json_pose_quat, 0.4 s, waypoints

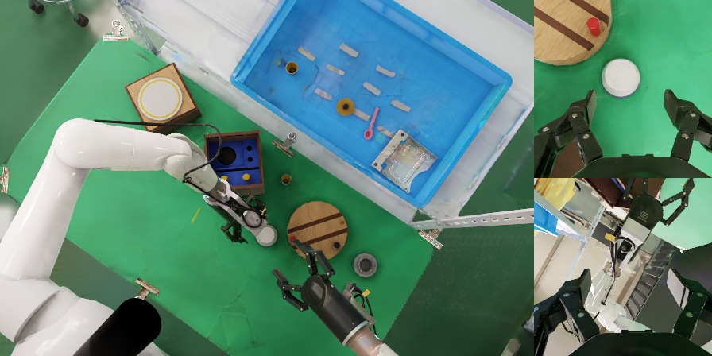R 368 -161 321, 18 90 -39, -87 -4 -49, 87. L 384 -57 81, -4 -49 -87, -100 3 2, 78. Camera 329 -141 1539, 13 10 -99, 60 -80 0
{"right": {"position": [0.368, -0.161, 0.321], "rotation": [0.506, -0.686, 0.475, 0.216], "gripper": 0.087}, "left": {"position": [0.384, -0.057, 0.081], "rotation": [0.189, 0.676, -0.693, 0.167], "gripper": 0.078}}

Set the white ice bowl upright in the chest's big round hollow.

{"right": {"position": [0.364, -0.162, 0.334], "rotation": [0.527, -0.666, 0.476, 0.227], "gripper": 0.088}, "left": {"position": [0.393, -0.070, 0.066], "rotation": [0.182, 0.679, -0.687, 0.184]}}
